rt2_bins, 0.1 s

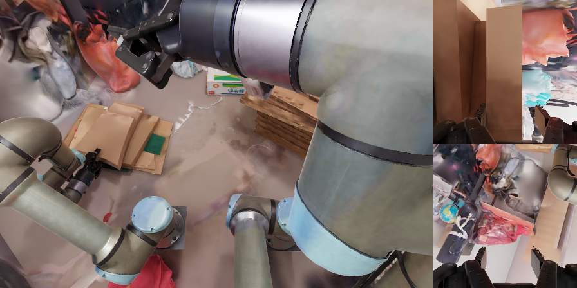R 85 127 1027, 57 76 -30, -81 46 -35, 60. L 340 572 139, 95 -20 -24, 23 -4 97, 63. Camera -181 31 1202, 49 -1 -87, 1 -100 1

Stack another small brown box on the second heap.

0 128 128 128 128 128 128 79 129 128 128 127 124 128 82
